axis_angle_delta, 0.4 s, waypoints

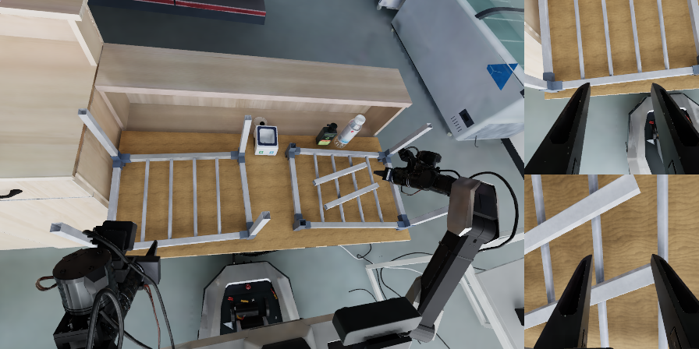R 483 -487 162, 55 15 -83, -15 -95 -26, 43. L 257 318 419, 70 -10 -71, -14 -99 1, 44. Camera 161 186 947, 39 -22 -89, -14 -97 18

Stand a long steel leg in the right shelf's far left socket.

right position: -2.9 5.6 -1.5; rotation: 0.45 0.70 -0.55 25.4; gripper: 4.4
left position: 0.0 0.0 0.0; gripper: 4.3
